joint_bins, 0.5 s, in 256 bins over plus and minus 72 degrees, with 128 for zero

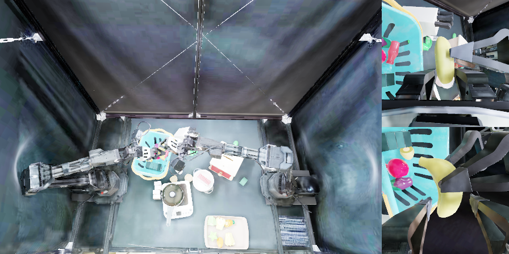R joints -13 20 -17 4 34 -96, 136 153 244, 14 77 -62, 10 61 78, 48. L joints 22 -41 52 -3 22 -64, 110 164 231, 28 -78 -56, -18 -62 76, 25. Camera -231 37 1233, 44 -1 -90, 1 -100 2

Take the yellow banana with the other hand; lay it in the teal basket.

127 108 145 129 131 127 242 128 128 128 128 128 128 0
